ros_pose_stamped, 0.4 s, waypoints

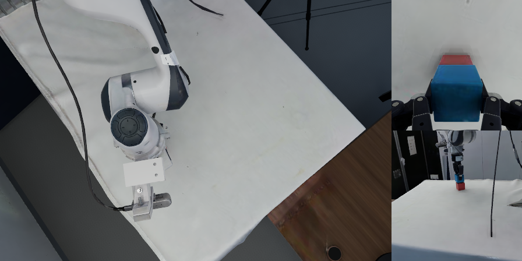R 561 -270 84, 0 0 -100, 58 -81 0, 51. Camera 724 -242 934, -15 12 -98, 63 78 0
pose: {position: {x: 0.5610, y: -0.2704, z: 0.0838}, orientation: {x: -0.953, y: -0.304, z: -0.001, w: 0.001}}
gripper: {position: 0.0510}

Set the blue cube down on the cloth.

pose: {position: {x: 0.5627, y: -0.2137, z: 0.0980}, orientation: {x: -0.954, y: -0.300, z: 0.001, w: -0.001}}
gripper: {position: 0.0107}
